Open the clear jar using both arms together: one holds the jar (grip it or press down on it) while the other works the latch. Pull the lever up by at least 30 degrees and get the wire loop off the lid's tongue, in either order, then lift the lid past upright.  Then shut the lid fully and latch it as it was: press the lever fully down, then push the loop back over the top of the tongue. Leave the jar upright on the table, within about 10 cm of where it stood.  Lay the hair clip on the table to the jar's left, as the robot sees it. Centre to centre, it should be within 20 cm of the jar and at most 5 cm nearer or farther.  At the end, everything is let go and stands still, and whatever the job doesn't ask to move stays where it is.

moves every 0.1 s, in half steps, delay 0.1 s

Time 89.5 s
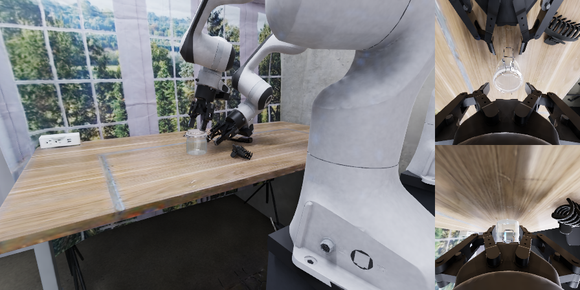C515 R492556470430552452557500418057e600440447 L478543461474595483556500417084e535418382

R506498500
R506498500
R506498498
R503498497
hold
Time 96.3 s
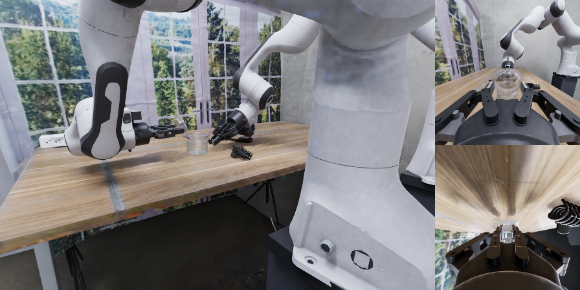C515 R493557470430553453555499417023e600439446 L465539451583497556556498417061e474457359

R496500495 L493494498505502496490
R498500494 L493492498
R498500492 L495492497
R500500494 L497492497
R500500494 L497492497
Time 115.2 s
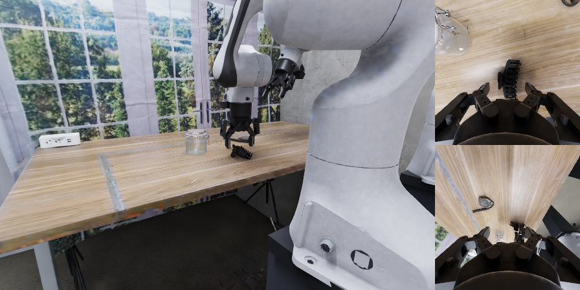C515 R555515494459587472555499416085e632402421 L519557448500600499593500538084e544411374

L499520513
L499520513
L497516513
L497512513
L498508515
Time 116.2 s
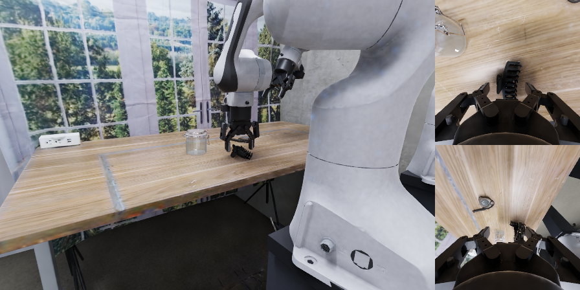C515 R555515494459587472555499416085e632402421 L519560449500600499593500537084e544413377

hold
hold
hold
hold
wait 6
L501498498500500500460
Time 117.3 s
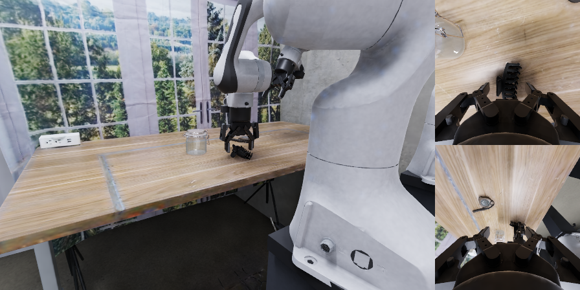C515 R555515494459587472555499416085e632402421 L519561450500600499593500536084e544413377

L501498498500500500460
L501498498500500500460
L501498498500500500460
L501498498500500500460
L501498498500500500462
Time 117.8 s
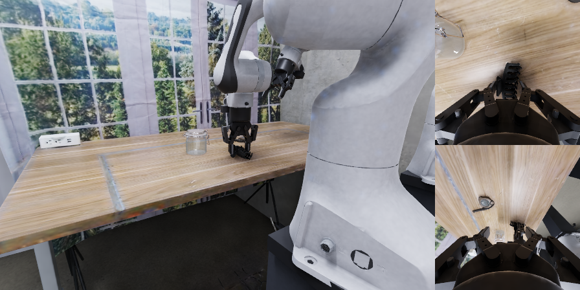C515 R555515494459587472555499416085e632402421 L519561450500600499593500536049e544413377

L501498498500500500469
L501502496500500500471
L501502496500500500471
L501502496500500500471
L501502496
L501502496
L501502496
L501502496
L499492496
L497480497
L491450496
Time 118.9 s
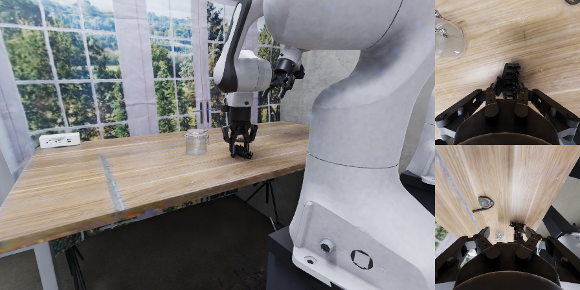C515 R555515494459587472555499416085e632402421 L519560450500600500593500536044e544412376

L485418498
L472378497
L463350496
L443348489
L424356482
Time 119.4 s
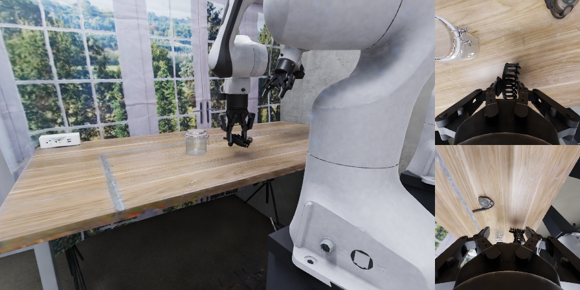C515 R555515494459587472555499416085e632402421 L515547450501600500594499535044e543407368

L409398478
L400436476
L395464480
L393482482495500504490
L391486489495502504490
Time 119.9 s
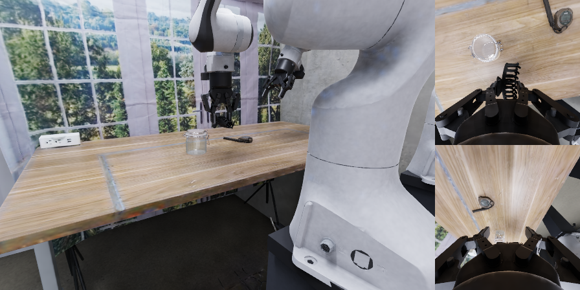C515 R555515494459587472555499416085e632402421 L498532445501600502593498537044e539402357

L390488493495502504490
L387490496
L385494499
L385496499
L386498501
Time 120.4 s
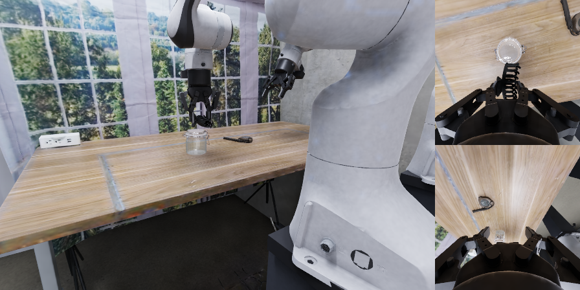C515 R555515494459587472555499416085e632402421 L482531441500600501593499537044e535403358

L386498501
L386498501
L388512502
L392526501
L401536503
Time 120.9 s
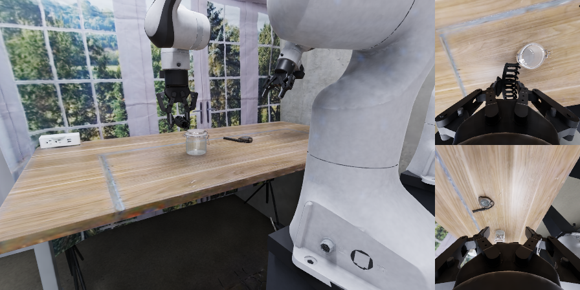C515 R555515494459587472555499416085e632402421 L465532438500600502593499537044e530406362

L423558507
L441576512
L459572518
L469580523
L474582524
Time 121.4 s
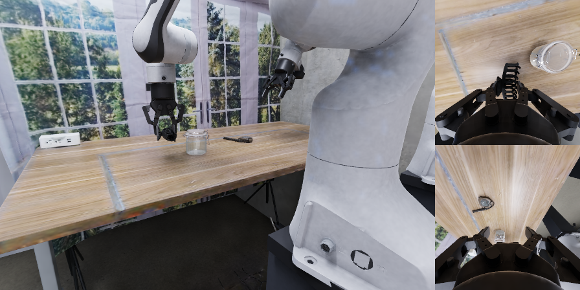C515 R555515494459587472555499416085e632402421 L455543435501600499593499537044e525412370

L474580524
L473576522
L473564522
L473552522
L474536524
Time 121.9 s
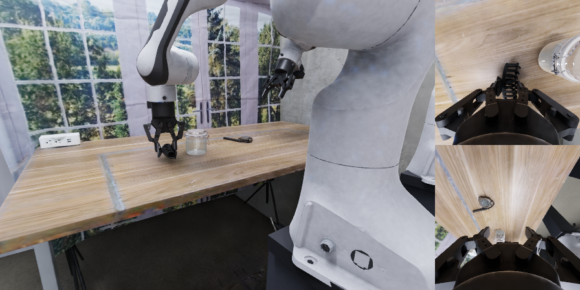C515 R555515494459587472555499416085e632402421 L455557435501600499593499537044e522418378

L475524524
L476512525
L477504523
L479506522503502503536
L479506520503502503536
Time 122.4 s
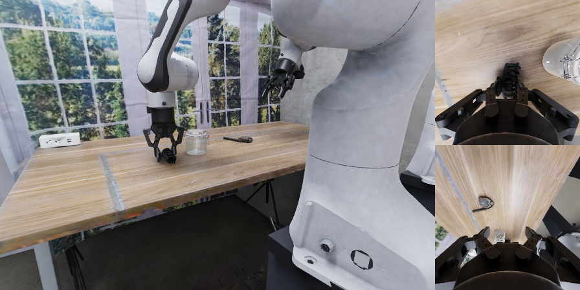C515 R555515494459587472555499416085e632402421 L454560436501600499593499537044e520421380

L481506520503502503535
L484504517501500502527
L489500513501500502518
L494496508500500500510
L499484502
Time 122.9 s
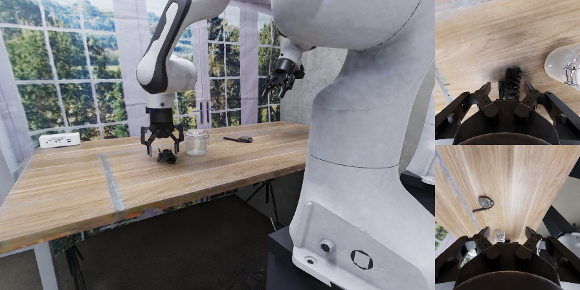C515 R555515494459587472555499416085e632402421 L452561438499600500593501536080e520422381

L502472499
L503442497
L506414492
L507378488
L510354483
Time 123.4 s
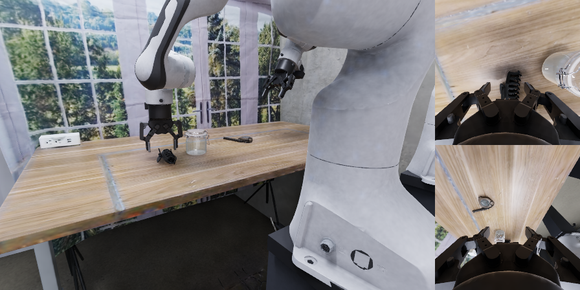C515 R555515494459587472555499416085e632402421 L450556440499600502593500536080e520421379

L515352481
L519360478495498497500
L522390475493496498500
L522418473493496498500
L520450474494496500500
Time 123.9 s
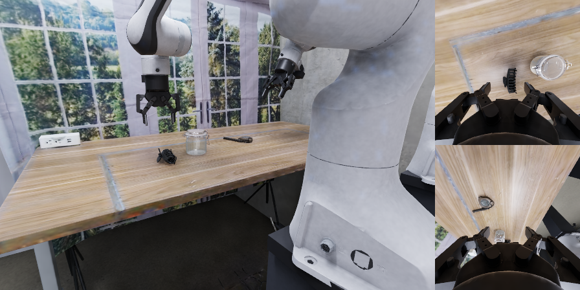C515 R555515494459587472555499416085e632402421 L450532441500600503594499535080e524412370

L518472474494496500500
L518486474492496500500
L517490472491496498500
L517490472491496498500
L515490473492496500500
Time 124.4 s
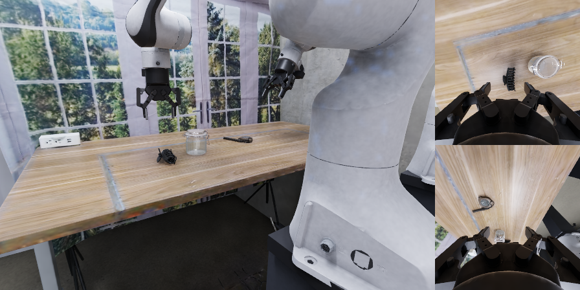C515 R555515494459587472555499416085e632402421 L450530441500600502594499535080e525410368

L512488478494498500500
L512490484
L509492489
L505496495
hold
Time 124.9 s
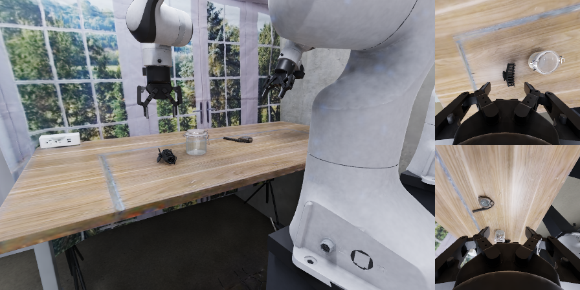C515 R555515494459587472555499416085e632402421 L452529438500600499593500536080e527409367

hold
hold
L499502502
L499502502
L497502503
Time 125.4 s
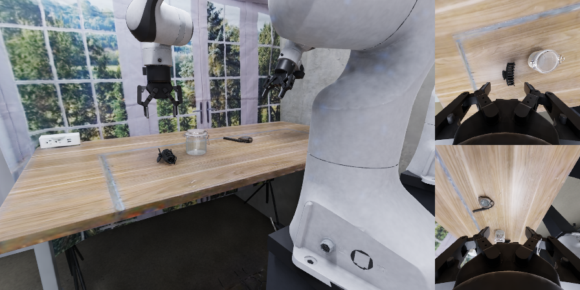C515 R555515494459587472555499416085e632402421 L452528438500600499593500536080e527408366

L497502503
L497502503
L497502503
L497502503
L497502503
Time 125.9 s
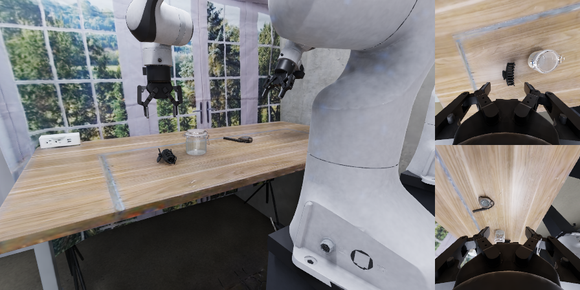C515 R555515494459587472555499416085e632402421 L452528438500600499593500536080e527408366

L497502503
L497502503
L497502503
L497502503
L497502503
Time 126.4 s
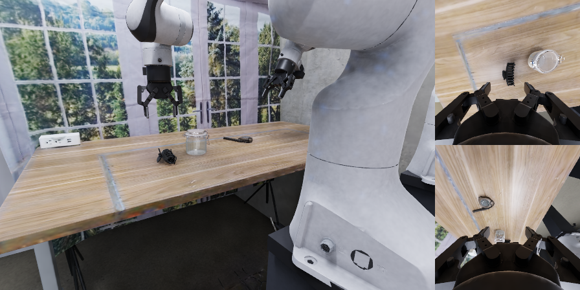C515 R555515494459587472555499416085e632402421 L452528438500600499593500536080e527408366

L497502503
L497502503
L497502503
done
